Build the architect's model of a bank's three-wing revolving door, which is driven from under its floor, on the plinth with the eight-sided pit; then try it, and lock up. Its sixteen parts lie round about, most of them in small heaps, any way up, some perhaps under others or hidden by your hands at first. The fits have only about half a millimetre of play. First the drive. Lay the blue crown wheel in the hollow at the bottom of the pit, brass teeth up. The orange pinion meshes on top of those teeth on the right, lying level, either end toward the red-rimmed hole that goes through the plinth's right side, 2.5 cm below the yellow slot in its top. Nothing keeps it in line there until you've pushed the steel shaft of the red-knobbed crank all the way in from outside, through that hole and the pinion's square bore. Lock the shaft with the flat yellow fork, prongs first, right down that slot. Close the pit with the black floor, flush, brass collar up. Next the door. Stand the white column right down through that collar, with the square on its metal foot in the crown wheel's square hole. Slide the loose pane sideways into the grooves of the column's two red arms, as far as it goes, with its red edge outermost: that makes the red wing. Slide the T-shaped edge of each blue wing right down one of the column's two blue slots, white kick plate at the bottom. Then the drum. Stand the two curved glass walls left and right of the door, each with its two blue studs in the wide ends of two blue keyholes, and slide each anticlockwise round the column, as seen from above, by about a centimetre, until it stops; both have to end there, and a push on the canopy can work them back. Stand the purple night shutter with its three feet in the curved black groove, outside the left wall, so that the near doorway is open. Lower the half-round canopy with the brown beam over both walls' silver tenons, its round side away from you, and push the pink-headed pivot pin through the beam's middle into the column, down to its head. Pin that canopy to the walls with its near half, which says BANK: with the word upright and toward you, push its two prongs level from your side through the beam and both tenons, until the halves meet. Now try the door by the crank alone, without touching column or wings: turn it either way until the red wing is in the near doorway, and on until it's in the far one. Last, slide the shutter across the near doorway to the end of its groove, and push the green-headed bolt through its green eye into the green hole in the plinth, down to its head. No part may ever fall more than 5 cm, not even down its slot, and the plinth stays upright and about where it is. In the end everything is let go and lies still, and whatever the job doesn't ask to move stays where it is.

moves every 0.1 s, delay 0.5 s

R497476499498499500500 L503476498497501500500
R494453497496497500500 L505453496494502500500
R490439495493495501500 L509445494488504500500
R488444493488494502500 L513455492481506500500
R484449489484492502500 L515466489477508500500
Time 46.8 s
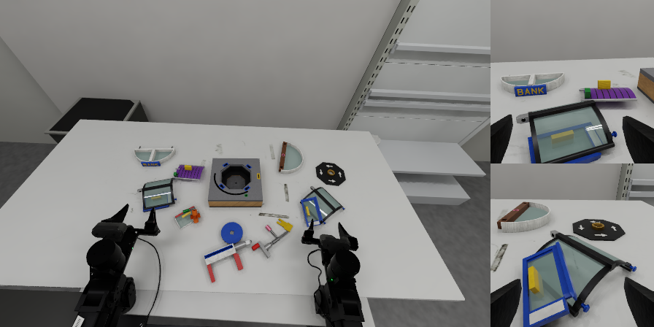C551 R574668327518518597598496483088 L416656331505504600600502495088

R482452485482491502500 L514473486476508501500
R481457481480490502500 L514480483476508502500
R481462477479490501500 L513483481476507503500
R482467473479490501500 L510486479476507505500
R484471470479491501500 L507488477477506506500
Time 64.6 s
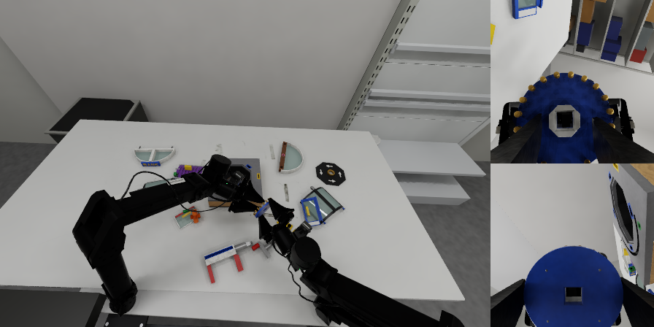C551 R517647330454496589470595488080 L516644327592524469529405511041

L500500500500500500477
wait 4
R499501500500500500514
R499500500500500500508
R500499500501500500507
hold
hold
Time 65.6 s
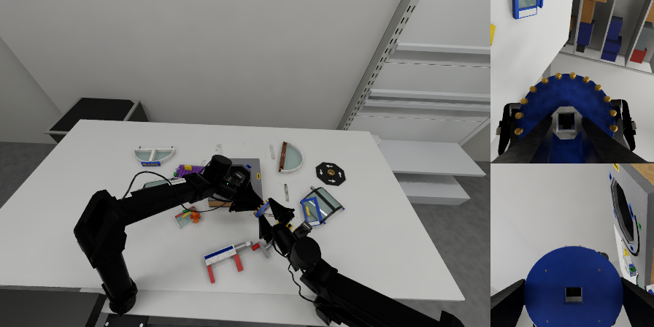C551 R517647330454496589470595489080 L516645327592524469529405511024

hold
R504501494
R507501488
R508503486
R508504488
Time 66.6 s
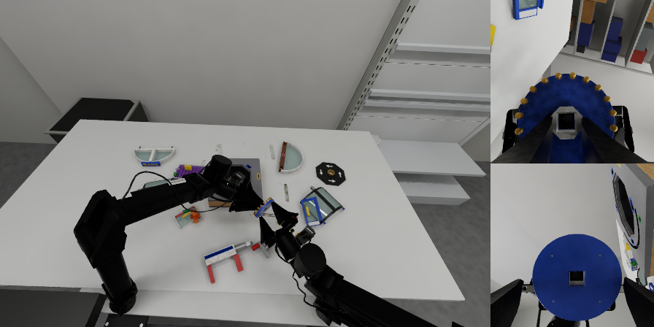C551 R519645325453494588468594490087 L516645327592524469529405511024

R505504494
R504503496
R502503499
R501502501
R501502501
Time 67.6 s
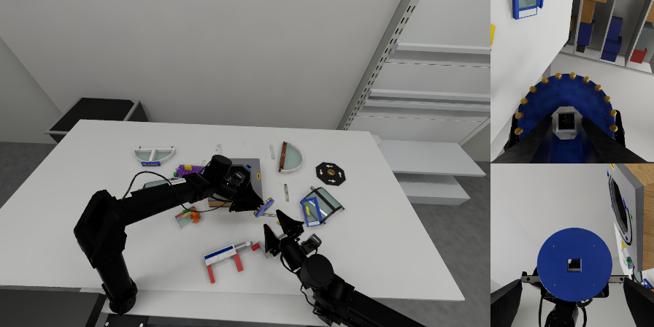C551 R521647320453495588469595489087 L516645327592524469529405511024

R500491504504499485500 L504506525514493505490
R499487503505497480500 L502511532518491508490
R498489502505496479500 L500513534519491509490
R499491501505496478500 L497514533519492511490
R500491501505495479500 L495513532520493511490
R500491501505495479500 L493513531520494513490
R500492500505494479500 L491513530519495514490
R501491500505494479500 L488513529518496515490
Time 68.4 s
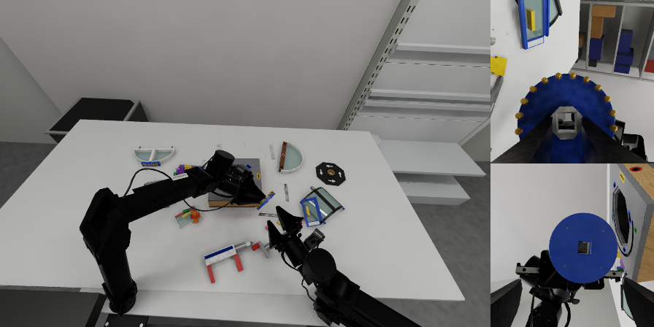C551 R522643322453501588490599494087 L518646337592535482535406495024

R501491500505494479500 L486514528518497515490
R501492499505493479500 L484513527518498516490
R501493499505492479500 L483512526517499517490
R501492499505492479500 L481512524516500518490
R500492499505492480500 L480512523515500518490
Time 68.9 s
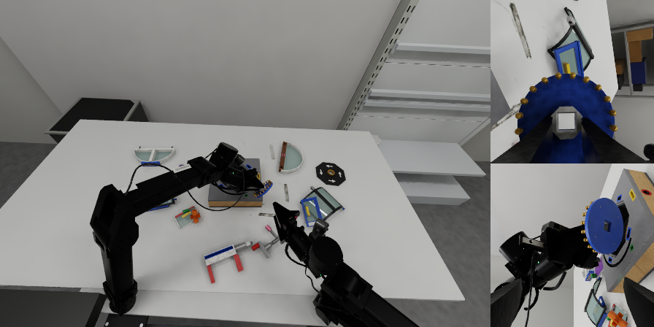C551 R524638323450511586523597502087 L517651350585553502552419472024

R500492499505491480500 L478512522515501519490
R501493500505490480500 L477511521514502519490
R500493501505490481500 L476510519513502520490
R499493501505489482500 L475510518513503520490
R499493502506488482500 L473510517512504521490
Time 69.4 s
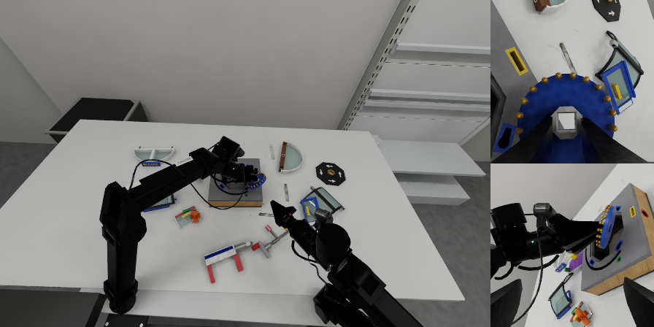C551 R525634324447522582553584512087 L511655361570569519568443454024

R498492503506488482500 L472510517511504521490
R497493505506487483500 L473517515509504521490
R497493507506487483500 L475524513508504520490
R497494509506486484500 L483534508505502513490
R496494511507486485500 L491538505503500506490
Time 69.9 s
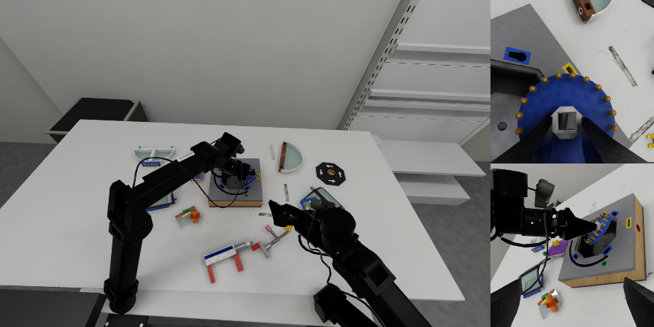C551 R526632325444534576573563526087 L502659370551580532577474441024

R496496506505490491500 L497524505
R496496509505489491500 L498515506
R496495515506487489500 L498513505
R495497522507484488500 L497510504
R495502525507483488500 L497505504
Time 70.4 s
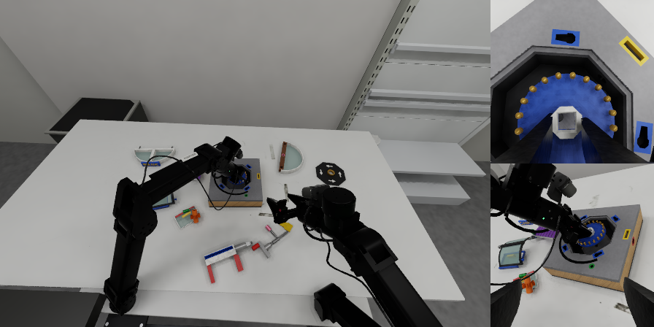C551 R525630330441545567581539544087 L494672373534586537576497436024

R496502528509482489500 L497501503
R496504527509484491500 L496501503
R496502520507487494500 L496501502
R497501516506490496500 L496500502
R497501515505492498500 L497500502
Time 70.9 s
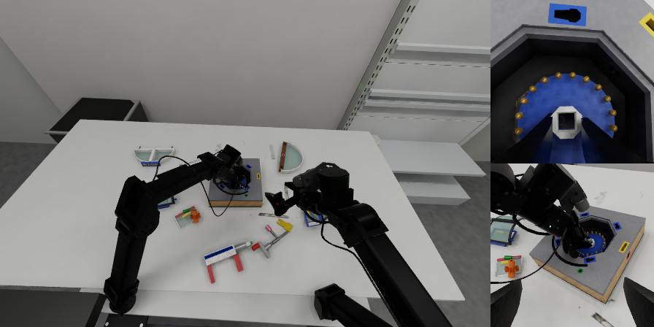C551 R524630339438552559576521562087 L495677374535586538576497435024

R498502514504493499500 L498500501
R497500512503494499500
R497498509503495500500
R497499507502496500500
R498499507502496500500
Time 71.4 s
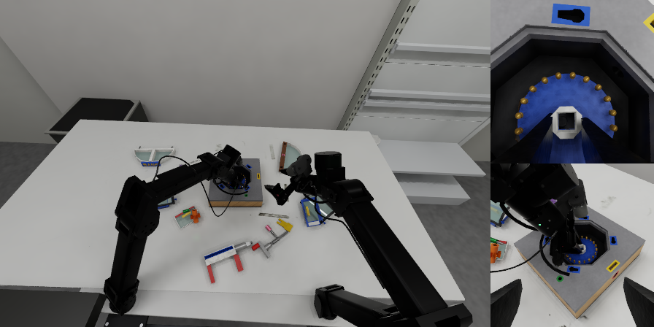C551 R524634349434555552565507575087 L494678374534586539577499436024

R498499508502496500500
R498500507502496501500
R497499504501497501500
R497497503
R497496501
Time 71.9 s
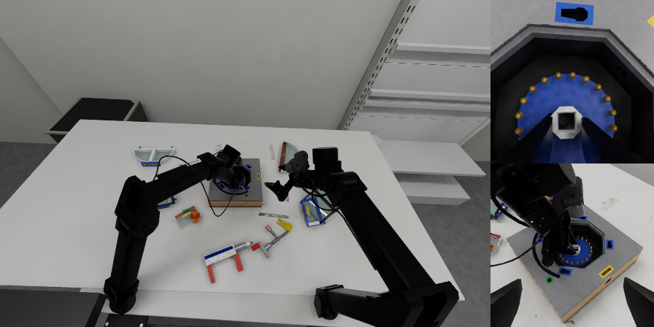C551 R524636354433555549561502579087 L494678374534586539577499436024

R497497501
R497497500
R497497500
R498497500
R499498501
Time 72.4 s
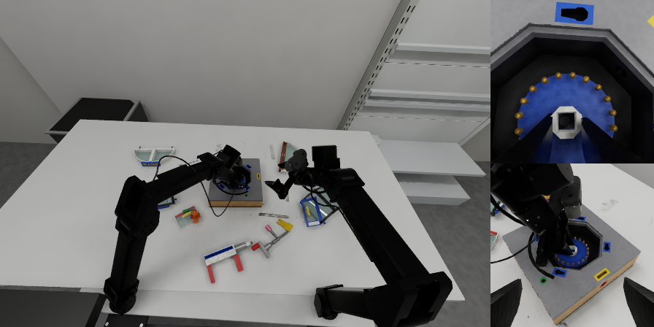C551 R524637355432555548559501581087 L494678374534586539577499436024

hold
hold
hold
hold
L500502501
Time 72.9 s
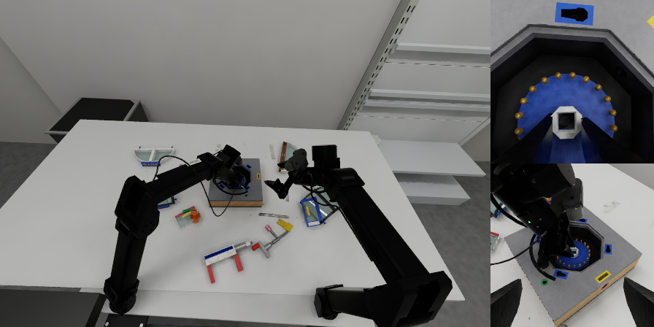C551 R523636355431554548558501582087 L494678374534586539577499436024

L499503501
L499504500
L499506500
L500505500
L500504500
L500504500
L500504500
L500505499
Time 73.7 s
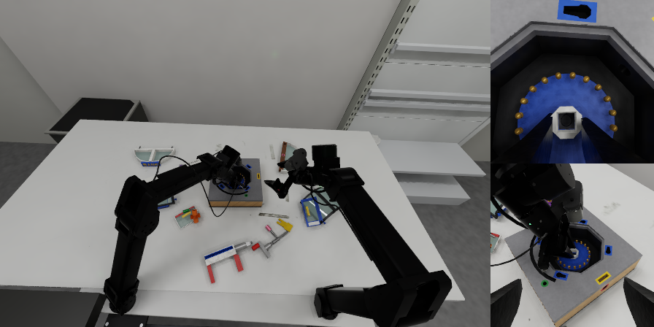C551 R523636356431554548558501582087 L493679375533586539577499436024

L499506498499501501490
L499506497
L498506497498500502490
L497507496497500502490
L497509495497500502490
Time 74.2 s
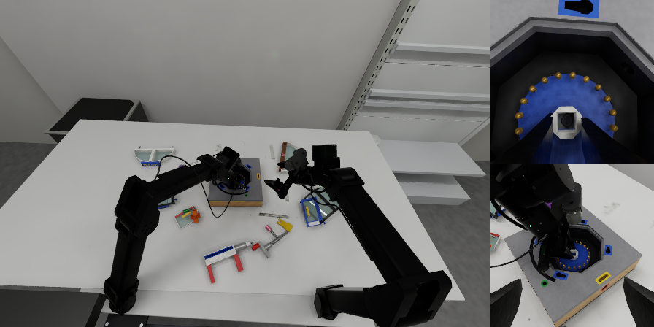C551 R523636356431554548558501582087 L493680375534586539577499436024

L496510494496500503490
L496511493496500503490
L496511493496500503490
L496511494496500503490
L500500500500500500490
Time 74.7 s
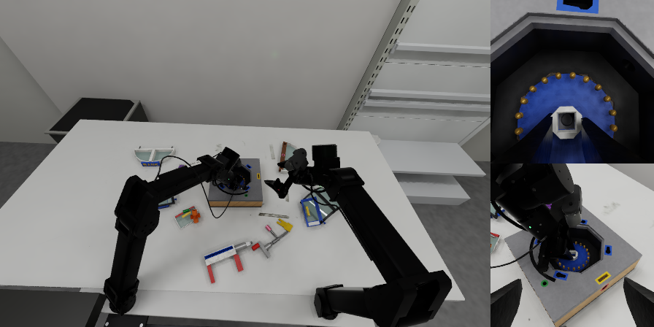C551 R523636356431554548558501582087 L493680374534586539577499436024

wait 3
L499501499499500500516
L500501499499500500516
L499502499499500500513
L498504499
L498504499
L498504499
L498504499
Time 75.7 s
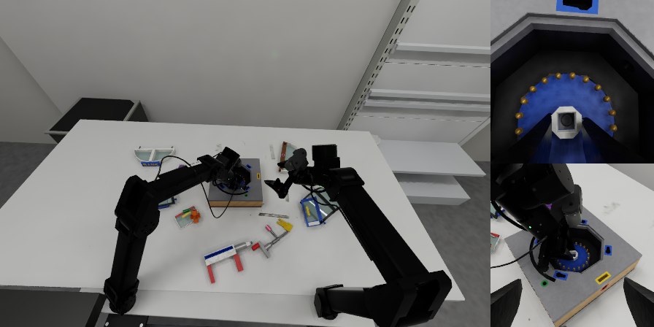C551 R523636356431554548558501582087 L493680375534585539576499435037

L494493494
L490483489
L485469484501504503506
L484459482504508505506
L487463484505514507500
L489473486506518508500
L490482487505520509500
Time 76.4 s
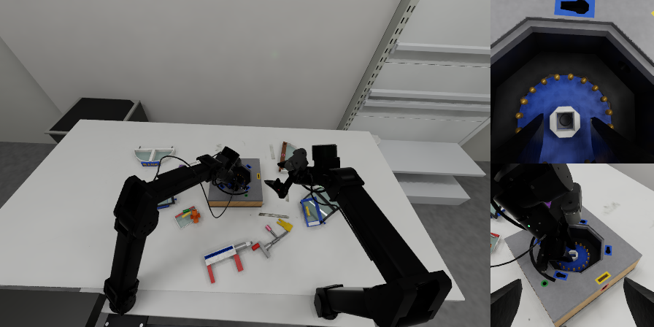C551 R523636356431554548558501582087 L491678373533586538576499435038

L491481488506521509500
L492481489506521509500
L493482489506521508500
L493484489506521508500
L493485489506521508500
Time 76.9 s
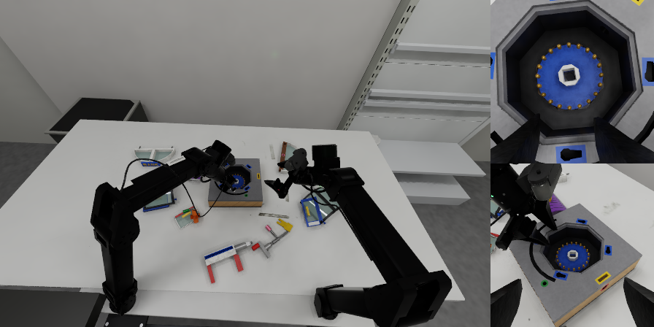C551 R523636356431554548558501582087 L483665365530588536562511422043

L492486489505521508500
L492486489505521508500
L493486489505521507500
L493487488505521507500
L493488488505521507500
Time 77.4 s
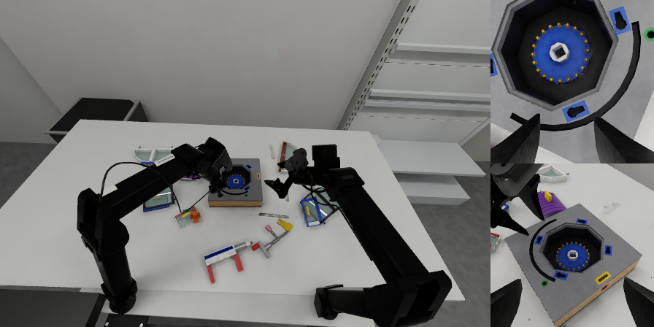C551 R523636356431554548558501582087 L477660360527590533532524408043

L493489488504521507500
L493490488504522507500
L493490487504522507500
L493491487504522507500
L493491487504522506500
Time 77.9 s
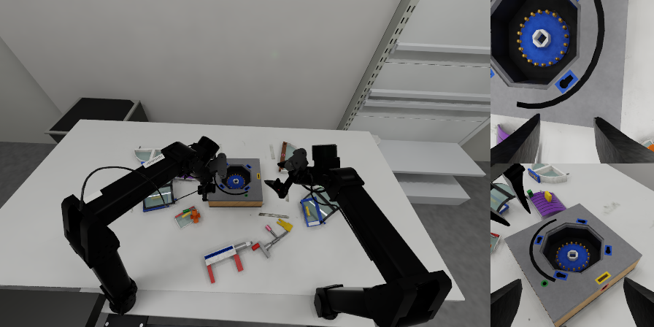C551 R523636356431554548558501582087 L471656356524592531498532405043

L492492487504522506500
L493493487504522506500
L494494487503522506500
L493495486503522506500
L493495486503522506500
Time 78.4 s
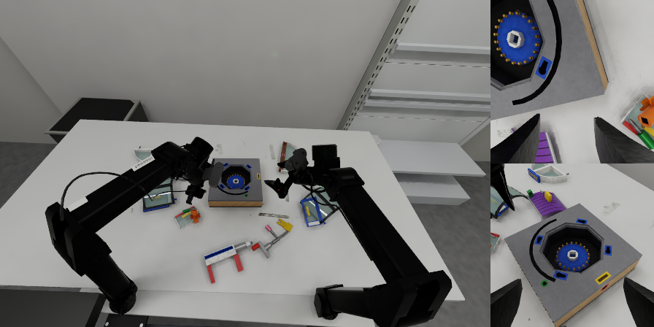C551 R523636356431554548558501582087 L465653351521594527464534413043

L493495486503522506500
L493497486503522506500
L492498486503522505500
L493498487502522505500
L493498487502522505500
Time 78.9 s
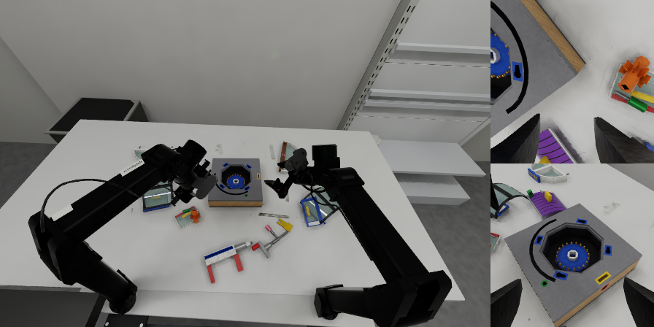C551 R523636356431554548558501582087 L460652346519595525434531431043

L494501486502523505500
L494502486502523505500
L495504487502523504500
L495506487502522504500
L499509492502517502500
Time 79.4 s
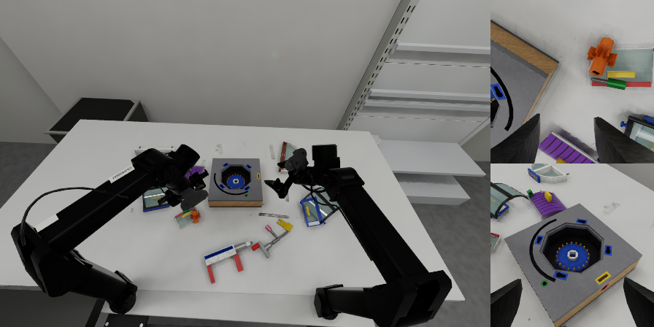C551 R523636356431554548558501582087 L455653341516596522413524457043

L502510497501511500500
L504508501501506499500
L505506501501505499500
L505505500501504498500
L505504499501504498500
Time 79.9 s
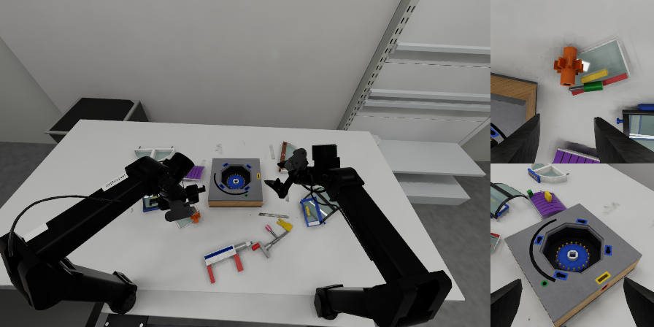C551 R523636356431554548558501582087 L450657335512598518402515487043

L505504499501504498500
L505504499501504498500
L505502499501503498500
L505499500501502498500
L505497499
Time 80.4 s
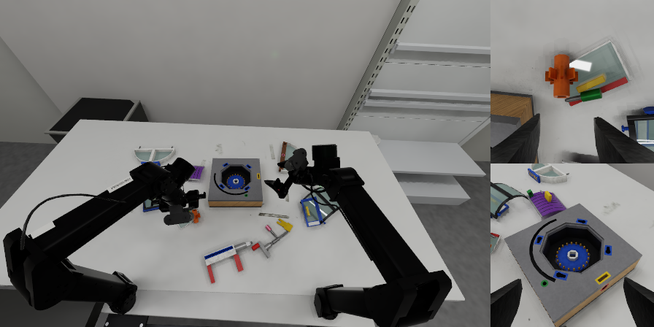C551 R523636356431554548558501582087 L450662336512598518401513494043

L505497499
L504497499
L504497499
L504497499
L503498499
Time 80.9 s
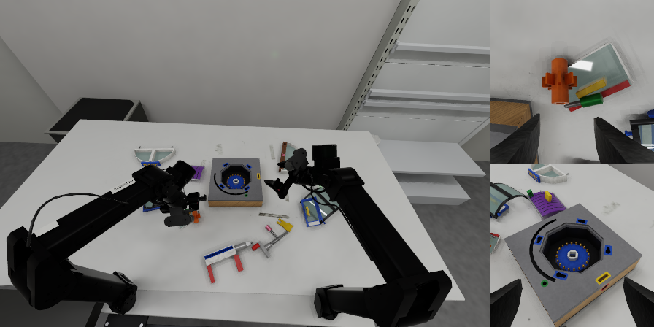C551 R523636356431554548558501582087 L450664336512598518401513496043

hold
hold
hold
hold
L502512503
L505524506501501499500
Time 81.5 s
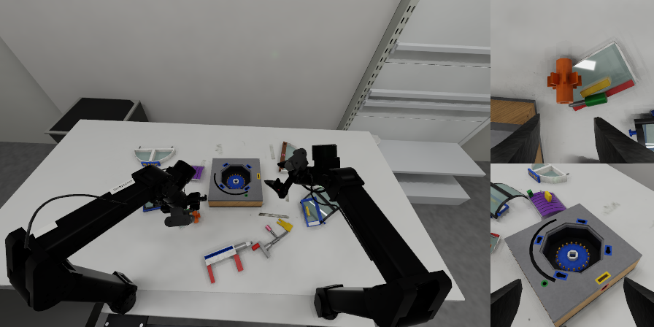C551 R523636356431554548558501582087 L451664336514597518401514497043

L505526507
L505520507
L504513505
L503510504
L502507503
L501507502
L501506501
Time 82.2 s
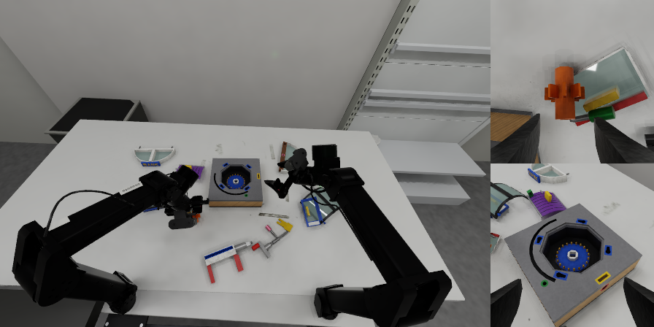C551 R523636356431554548558501582087 L453672337515597518401515498043

L501505501
L500503501500500500460
L500502500500500500460
L500501500500499500471
L499501500500499500483
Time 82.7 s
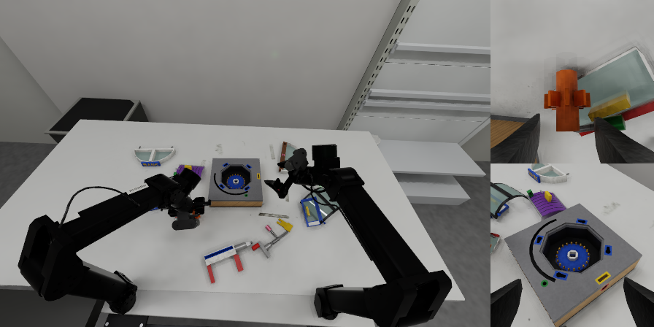C551 R523636356431554548558501582087 L454676338515597519401516498043

L499501500500500500484
L499501500499500500484
L499494500
L499487500
L499474499
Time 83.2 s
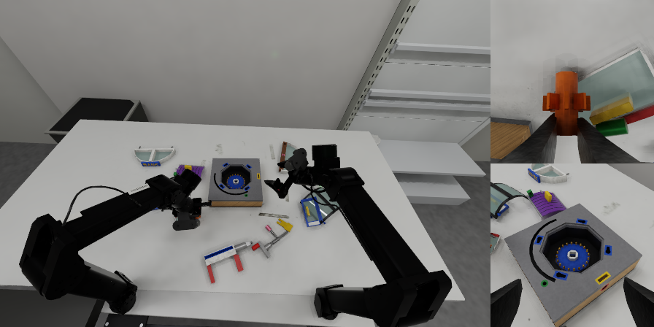C551 R523636356431554548558501582087 L454676338515597519401516499017

L499464498
L498476497
L498492496
L498501497
hold
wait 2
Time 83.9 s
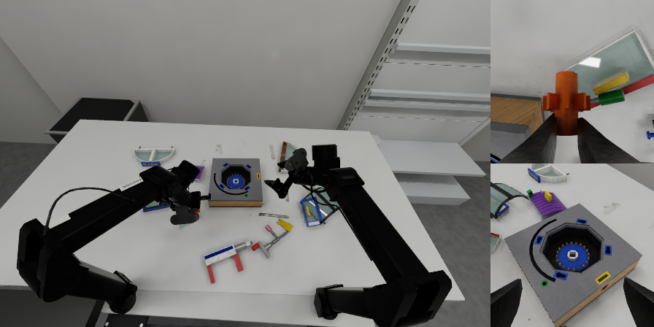C551 R523636356431554548558501582087 L454665339516597520401517498017

R498511509501498501500 L500495498499494497490
R497522519501496501500 L502490497498487494490
R497521517501496501500 L502491497498488494490
R497522516501495501500 L503491498497487493490
R497525518502494501500 L504490498496486492490
R498522514501495501500 L504491499497488493490
R498523513501495501500 L505491500497488493490
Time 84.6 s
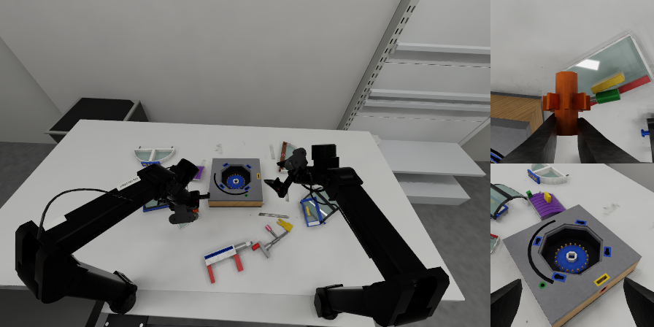C551 R523639359430554547556501583087 L454664338517597519402519492017

R498527515502494502500 L506490502496485492490
R499524512501496501500 L505492501496488493490
R499510504 L507493503495487493490
L510491505494484491490
L513489509494482490490
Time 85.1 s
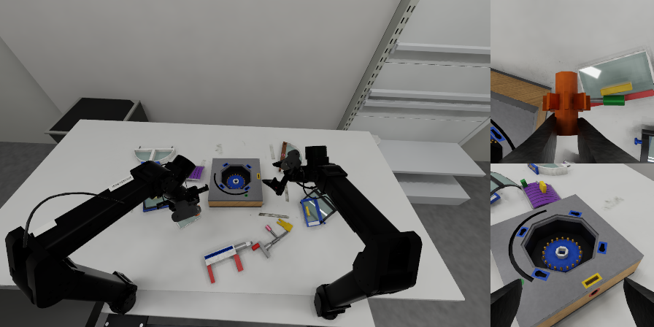C551 R522650367426552542550501586087 L456660337523596518408528473017

L514489510493482489490
L515491512493482489490
L517491514492481489490
L519492517492481489490
L520493519491482489490
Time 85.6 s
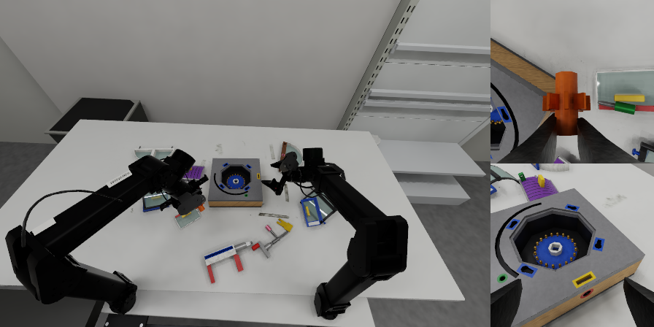C551 R522656370424551541548501588087 L460656340531593517420536451017

L522495522491482489490
L524496524491482489490
L526499526491482489490
L528500528491483489490
L529504528490484489490
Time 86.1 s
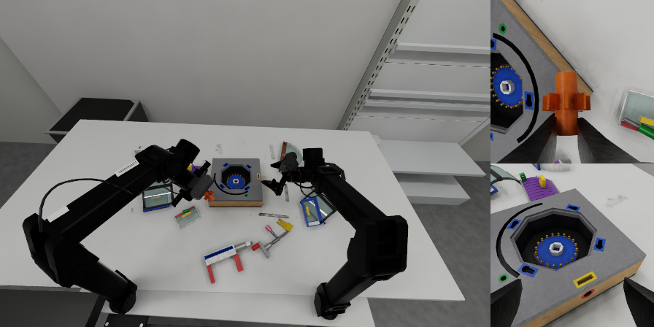C551 R522656370424551540547501588087 L467652346540590516443538427017

L529506528490485489490
L521504519493489492490
L521506519494490493490
L523508522493490492490
L523511522493490493490
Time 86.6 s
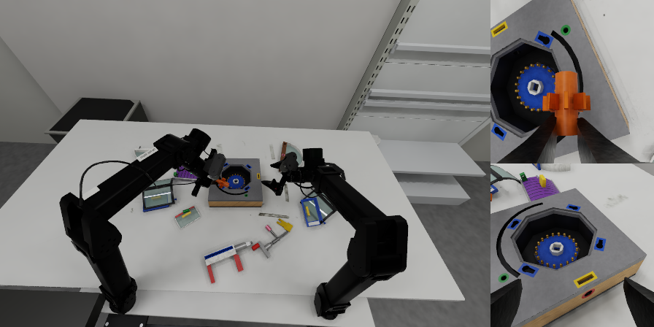C551 R522656370424551540547501588087 L479653358549586514471532410017

L519510517494492494490
L517507514496494494490
L514507512497495495490
L512506510497496496490
L511504508498497497490
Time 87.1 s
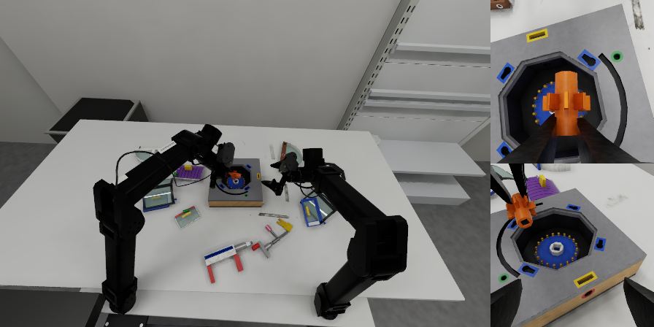C551 R522656370424551540547501588087 L489658368555583513490522403017

L510503507498497497490
L509504506498498497490
L508504506499498497490
L508504506499498497490
L508503507499498497490
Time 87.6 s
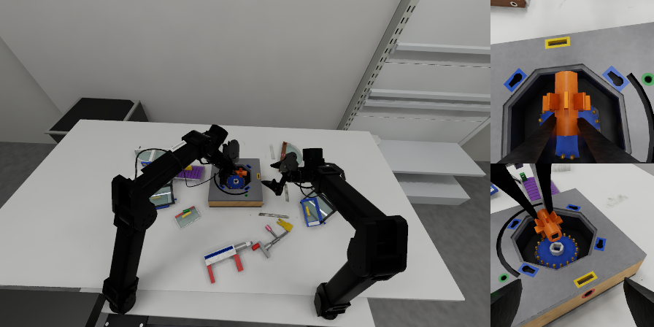C551 R522656370424551540547501588087 L494661372558581512498516401017

L507502504
L505500502
L504499502
L503500502
L503500501
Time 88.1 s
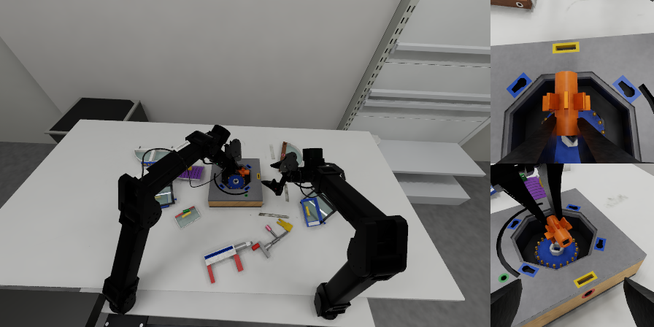C551 R522656370424551540547501588087 L496663374559580512502513401017

L503500502
L503500502
L502500501
hold
hold
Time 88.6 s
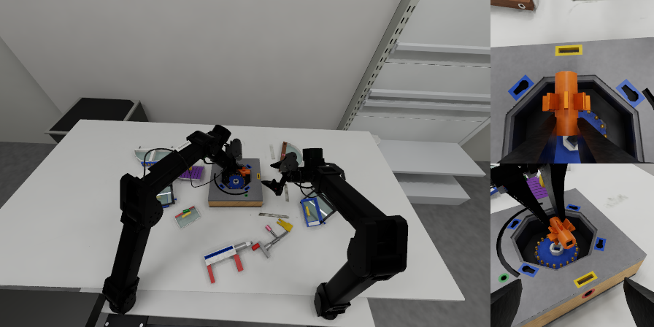C551 R522656370424551540547501588087 L496663375560579512503513401017

hold
R495503494494505499460 L503502504508501501490
R490507487488510497460 L505505507515502501490
R489508483485515496469 L505502510521502502490
R492508483485517495489 L504498513523502501490
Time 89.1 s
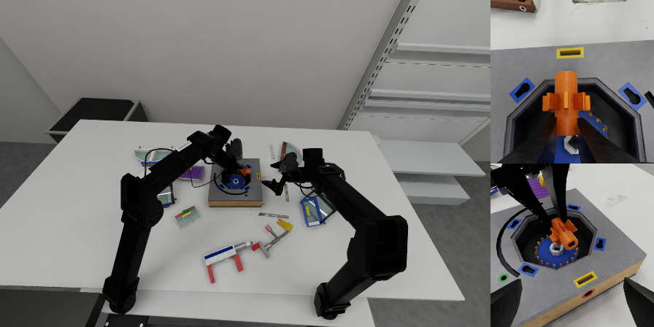C551 R522656370424551540547501588087 L497663375560579512503513401017

R495508483485519495500 L503496512523501501490
R496508482485519496500 L502496510523500501490
R498508482486520496500 L501493507524500501490
R499508482487521496500 L500491506524499501490
R500507481488521496500 L498489504523498500490
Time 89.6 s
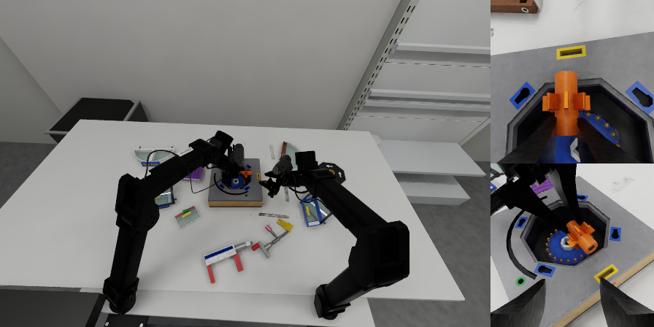C551 R517659363431560541558512581043 L499666376560576525500532405017

R501506481488522497500 L496488502523498500490
R503505481489522497500 L494486500523497499490
R504505480490523497500 L493484498524496499490
R506504480491523497500 L495486500516497499490
R506504480491523498500 L497492502508498500490
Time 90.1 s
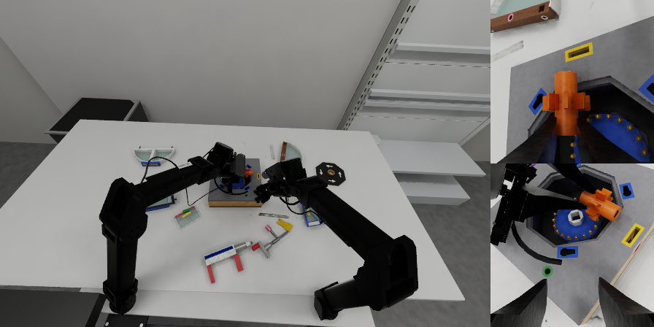C551 R514662354447573543578522558043 L500667377560564547498560420017

R508503481492524498500 L496497503502498501490
R508503480493524497500 L496498503
R508502480494524497500 L497498502
R509501480494524498500 L497498502
R509499481494525498500 L497498502
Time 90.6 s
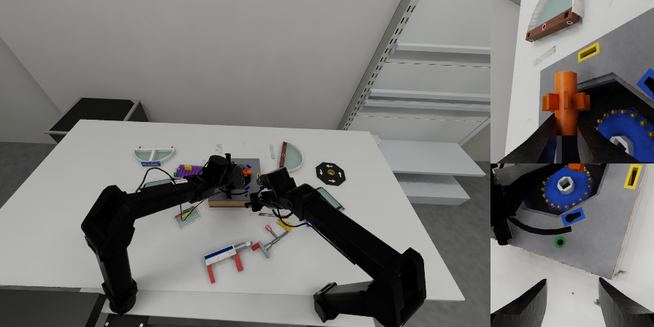C551 R513665343463582544592527528043 L498664375561549563501579438017

R508497481495525498500 L499498501
R507497481495524497500
R508498480494524496500
R507497480493524496500
R507497480493523496500
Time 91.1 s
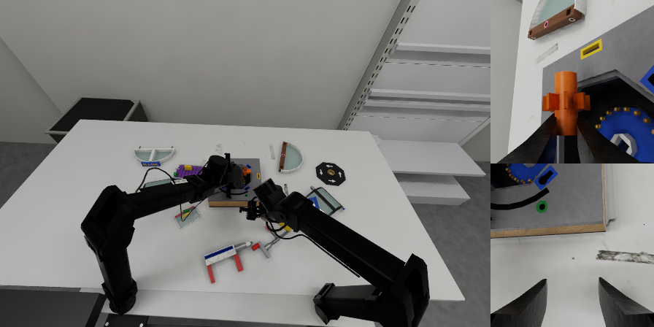C551 R514667332480589542596525493043 L498663376559549564501579439017

R507497480494523494500
R508496479494523493500
R510496480495523492500
R511495480496523491500
R512496481499523490500
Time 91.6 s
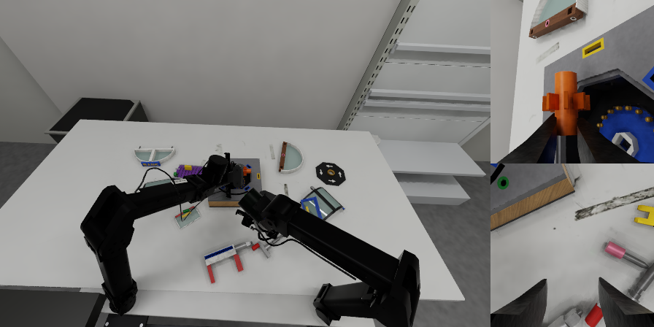C551 R513667321495594534589519459043 L497663376559549565501579439017

R514496482500522489500
R513496490501515492500
R513502498502509494500
R512506501503506495500
R511508502503505495500
